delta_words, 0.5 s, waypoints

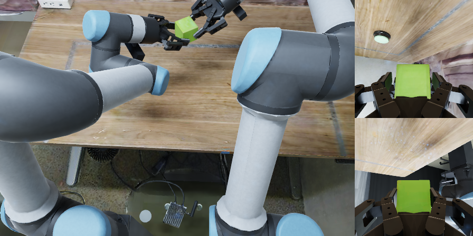R 49 658 658, -77 49 -41, 47 0 -88, 50. L 6 660 633, 76 52 40, -47 1 88, 68. Camera 914, 0 89 45, 100 0 0

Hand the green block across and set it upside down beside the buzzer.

R right 0 tipaway 0 close 40 L left 9 up 50 near 6 tipnear 16 tipleft 31 open 17
